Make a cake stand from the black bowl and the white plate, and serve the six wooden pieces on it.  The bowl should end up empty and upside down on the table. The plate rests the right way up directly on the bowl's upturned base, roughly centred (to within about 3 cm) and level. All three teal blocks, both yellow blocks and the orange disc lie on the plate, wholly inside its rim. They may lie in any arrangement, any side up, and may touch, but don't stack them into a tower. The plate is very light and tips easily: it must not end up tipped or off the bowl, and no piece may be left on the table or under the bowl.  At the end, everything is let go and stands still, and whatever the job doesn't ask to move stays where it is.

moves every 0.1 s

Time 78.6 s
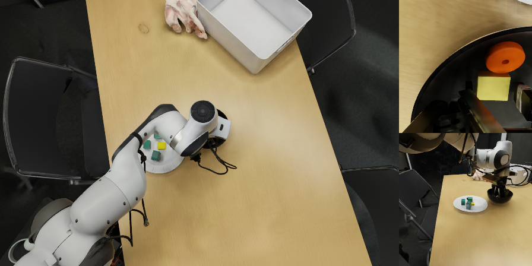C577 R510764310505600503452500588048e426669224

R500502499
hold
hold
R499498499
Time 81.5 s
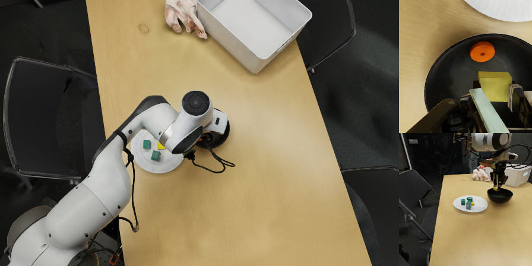C577 R502742310504600504450499587032e420656220

R449498490497501502490
R448501489498503501490
R463500491499503500490
R464500490499504499490
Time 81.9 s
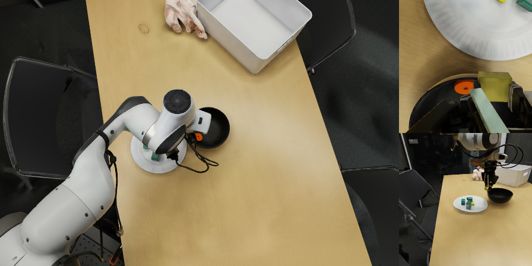C577 R488742308500600501449499586032e414647217

R463499490499504499490
R458500491500504499490
R468500494500504499490
R477513495500504499490
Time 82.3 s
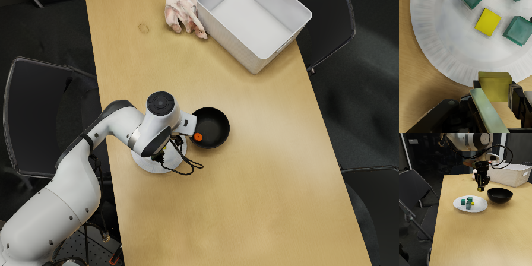C577 R476743306499600500449499586032e409641214

R486526496500504499490
R492535498500504498490
R497538501500504498490
R501535504500504498490
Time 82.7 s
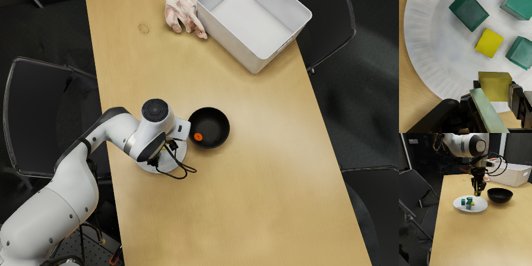C577 R472752303498600499449500586032e408640214

R505531507501504498490
R508524509501504498490
R509521510501504498490
R509518511501504498490
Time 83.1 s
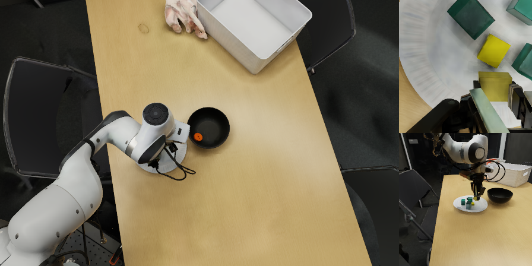C577 R471758302498600499449500586032e409642216

R509516511501504498490
R509515511501504498490
R509515511502504498490
R509515511502504498490
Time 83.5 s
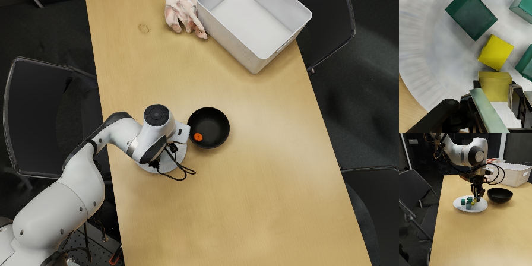C577 R471761303498600499449500586032e409643216

R509515510501504498490
R508512510501504498490
R509509510501504498490
R509508511501504498490
